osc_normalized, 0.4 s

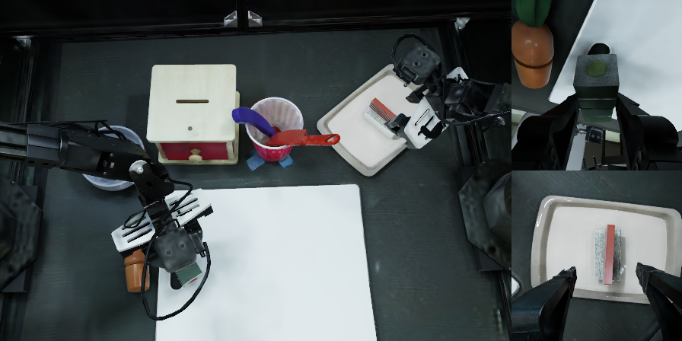R 179 -272 89, 42 39 -82, 71 -70 3, 55. L -56 118 58, -47 -17 -87, 45 -89 -7, 35. Camera -215 -2 866, 35 -1 -94, -4 -100 0

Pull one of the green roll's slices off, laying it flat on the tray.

[-0.233, 0.170, -0.074, 0.231, -0.159, 0.333, -0.85, 0.069, -0.263, -0.017, 0.055, -0.103, 0.441, 0.17]
